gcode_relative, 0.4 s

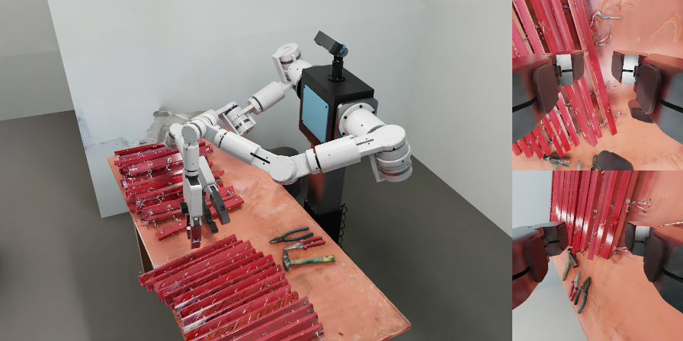R 538 140 96, -15 81 -57, 31 -51 -80, 92. L 653 182 90, 8 10 -99, -6 -99 -10, 51. Camera 871 1474 1298, -28 -78 -56, -94 34 0

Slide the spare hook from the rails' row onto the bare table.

T1 G91 G1 X1.8 Y-0.4 Z-1.2 A-0.1 B3.7 C-2.9 S95.7
T2 G91 G1 X-7.0 Y-0.5 Z0.2 A-0.3 B0.0 C4.8 S58.1
